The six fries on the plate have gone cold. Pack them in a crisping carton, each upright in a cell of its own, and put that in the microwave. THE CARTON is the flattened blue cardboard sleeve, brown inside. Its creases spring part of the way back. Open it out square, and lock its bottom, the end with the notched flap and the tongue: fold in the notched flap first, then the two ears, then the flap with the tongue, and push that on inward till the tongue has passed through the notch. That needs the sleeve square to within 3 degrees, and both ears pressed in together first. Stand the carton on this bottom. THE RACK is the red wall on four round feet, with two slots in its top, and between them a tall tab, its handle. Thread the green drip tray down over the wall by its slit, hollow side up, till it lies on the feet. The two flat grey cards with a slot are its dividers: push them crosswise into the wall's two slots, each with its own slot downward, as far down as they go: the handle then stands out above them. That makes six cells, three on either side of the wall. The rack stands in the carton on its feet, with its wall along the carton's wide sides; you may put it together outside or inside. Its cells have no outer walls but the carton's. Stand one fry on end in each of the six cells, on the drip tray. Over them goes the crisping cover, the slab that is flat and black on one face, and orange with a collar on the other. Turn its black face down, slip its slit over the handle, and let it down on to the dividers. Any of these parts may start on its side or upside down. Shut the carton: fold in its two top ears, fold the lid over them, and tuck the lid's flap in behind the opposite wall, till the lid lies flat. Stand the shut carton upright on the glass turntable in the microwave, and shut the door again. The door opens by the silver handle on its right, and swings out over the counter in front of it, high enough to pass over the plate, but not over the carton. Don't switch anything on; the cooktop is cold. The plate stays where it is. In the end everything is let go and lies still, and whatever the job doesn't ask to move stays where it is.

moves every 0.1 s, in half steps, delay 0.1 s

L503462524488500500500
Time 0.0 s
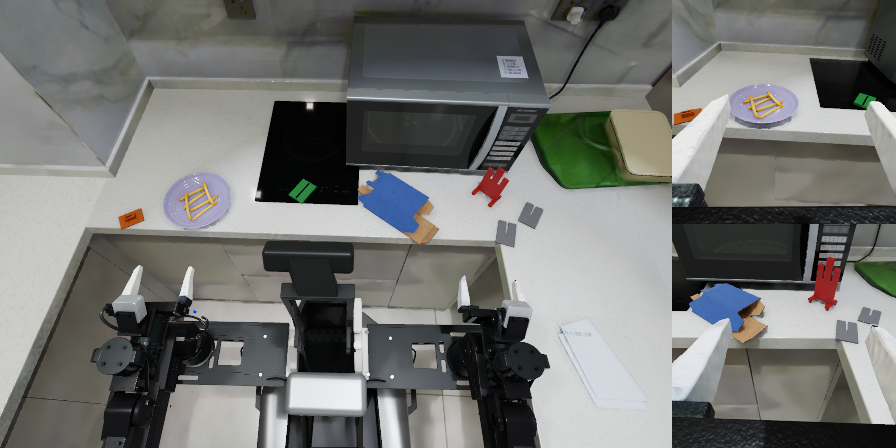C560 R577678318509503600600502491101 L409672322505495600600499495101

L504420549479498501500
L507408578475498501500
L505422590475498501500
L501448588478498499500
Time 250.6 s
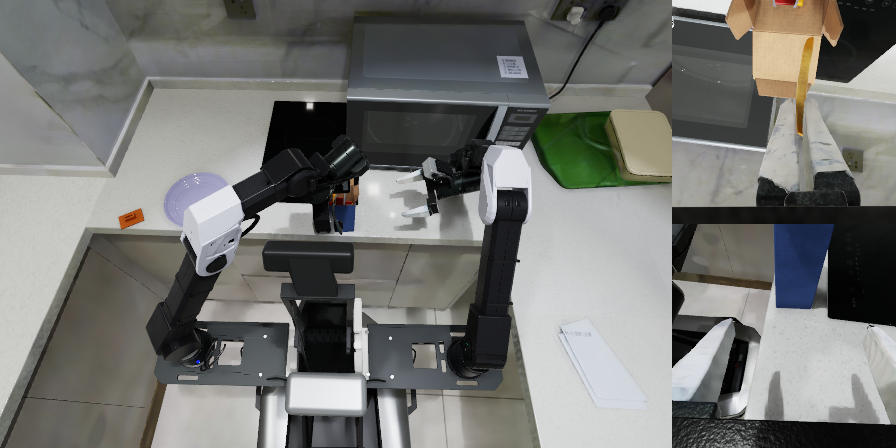C560 R537693379406534498497500600097 L492664372508576565400508503007

L499556503489502504500
L497552507488500503500
L496546512488500500500
L496548512487500501500
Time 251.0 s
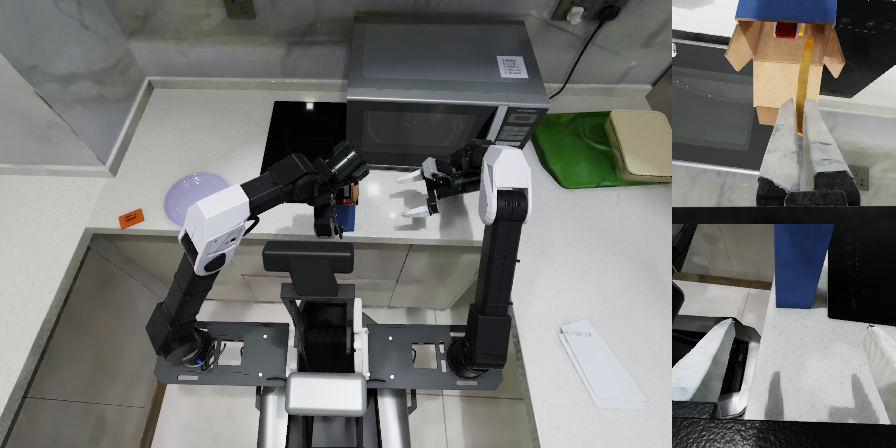C560 R537693379406534498497500600097 L493671372509579560400508505007

L497552511488498507500
L499552510489498509500
L502552508492498510500
L500542507493498509500
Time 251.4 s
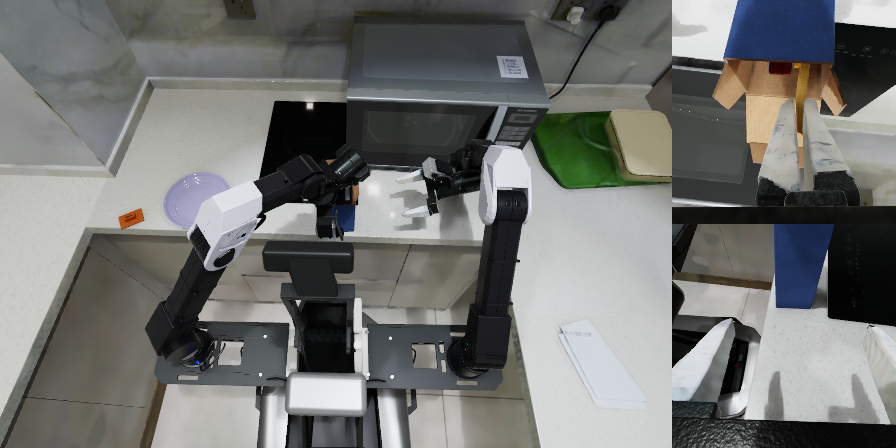C560 R537693379406534498497500600097 L493682374506585553400505504007

L501534506495500508500
L500518504
L499516503498500504500
L499516503
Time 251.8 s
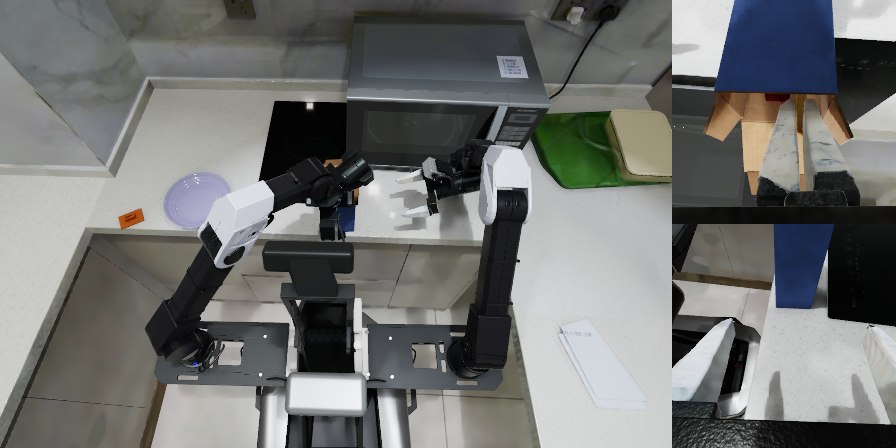C560 R537693379406534498497500600097 L494687375503586550400501504007

L499518503496498505500
L499518503496498505500
L500520504
L500518504498500504500
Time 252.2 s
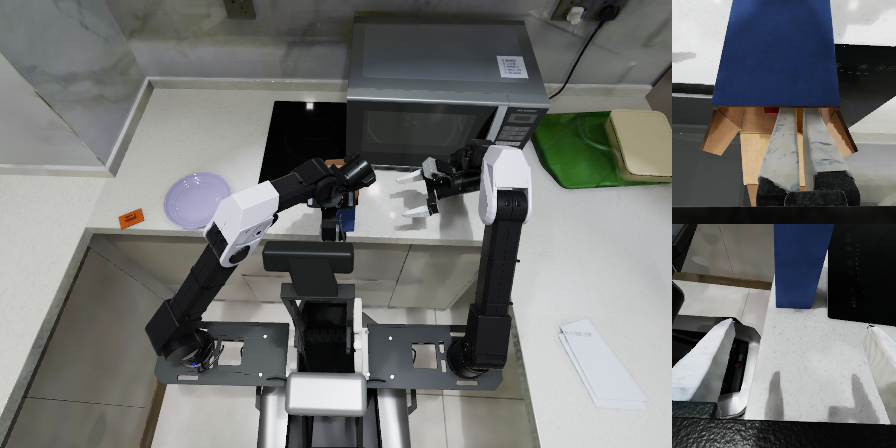C560 R537693379406534498497500600097 L494690375501587549400499504007

L499512503
L499508503499500503514
L498504501500500500506
hold
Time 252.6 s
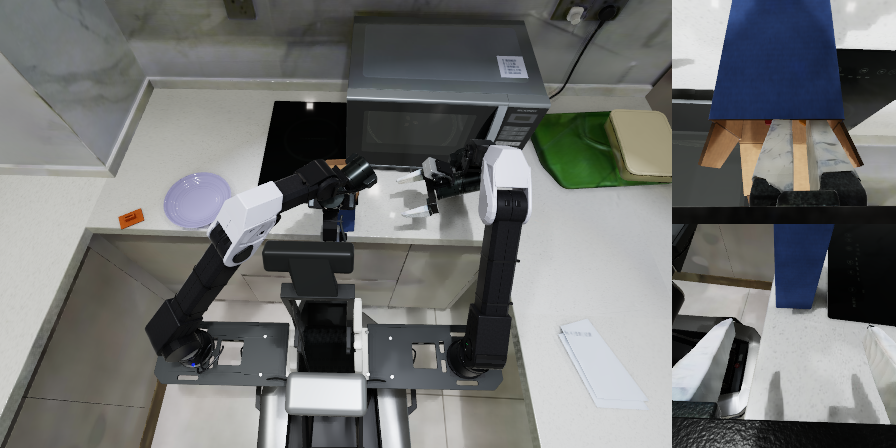C560 R537693379406534498497500600097 L494692375500588548400497504014

hold
hold
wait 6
L500470500505500501500
L501442497512500500500
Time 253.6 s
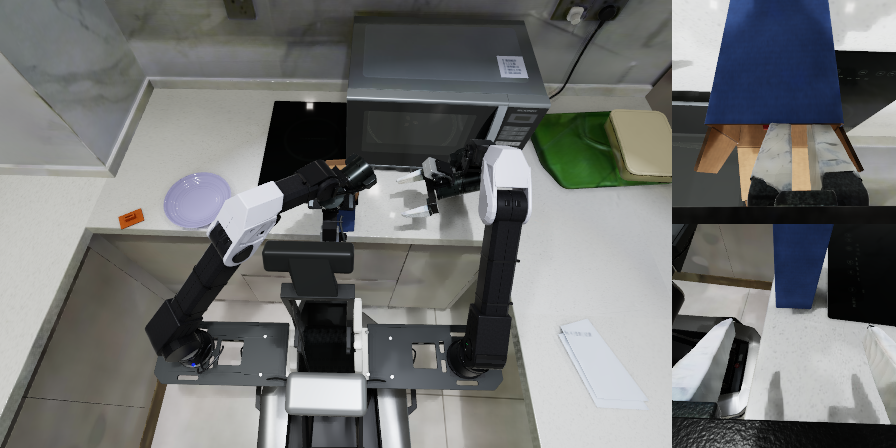C560 R537693379406534498497500600097 L494692375499588548400497504014

L504426495526500496500
L506426490536500495500
L490438503529490490500
L473452521516480484500
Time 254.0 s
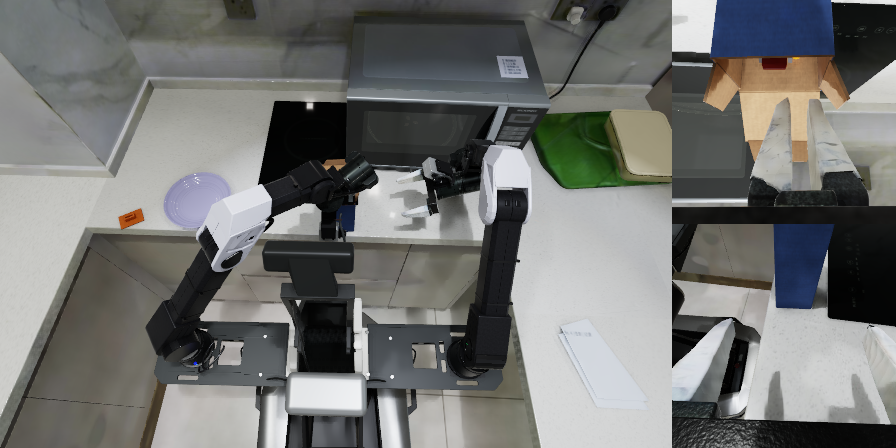C560 R537693379406534498497500600097 L493680376499578563400498502014

L458466543507470480506
L454478551501466478506
L452484552500466477507
L451494550500466477500
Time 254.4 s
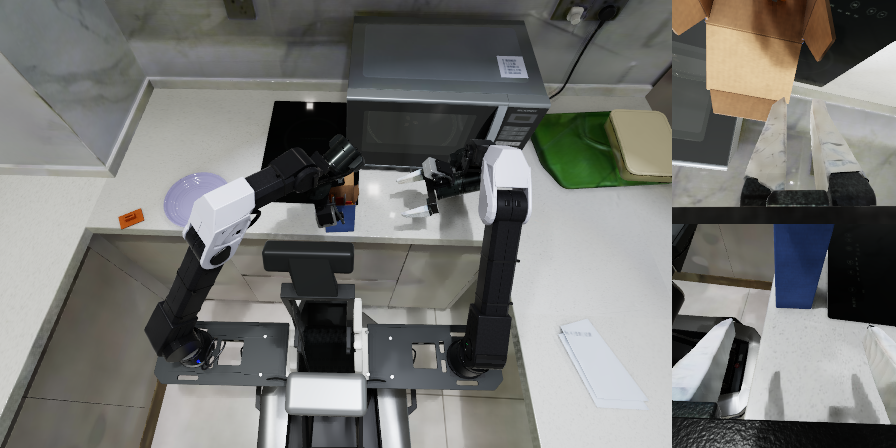C560 R537693379406534498497500600097 L486673383497575566402512482020

L447496548498466478505
L447496548498468478500
L444498547500466477505
L441500545501466478500
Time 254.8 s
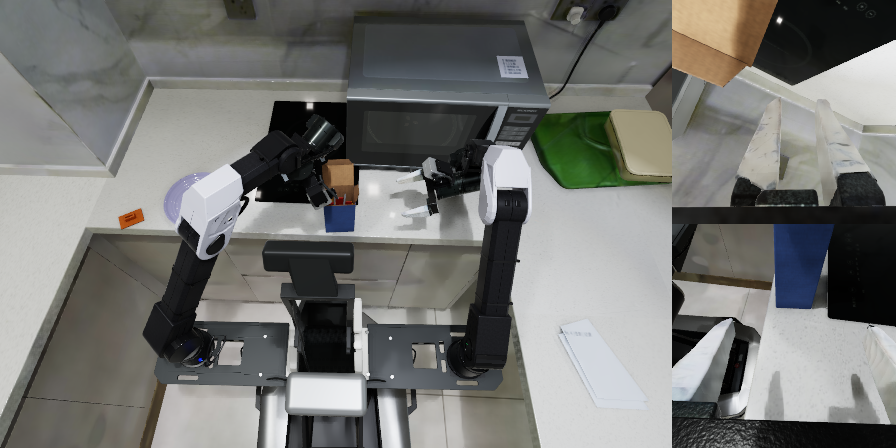C560 R537693379406534498497500600097 L476672392495577564413527460026

L440500540501466478506
L439500539501466478500
L438502537503468477505
L437502535503466477500
